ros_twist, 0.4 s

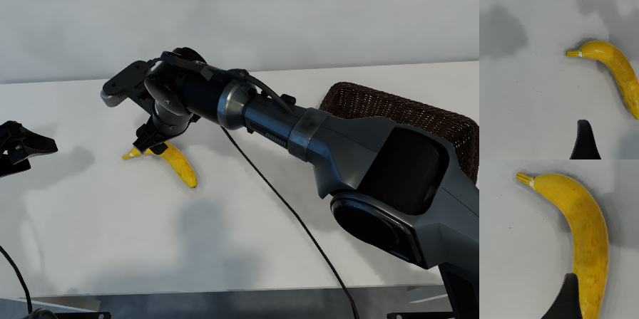R 345 137 124, 31 29 -91, 75 -66 5, 60. L 252 315 202, 51 -27 -81, 21 -88 43, 55. Camera 12 -14 569, 52 3 -86, 0 -100 -4

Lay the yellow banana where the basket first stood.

finished: true
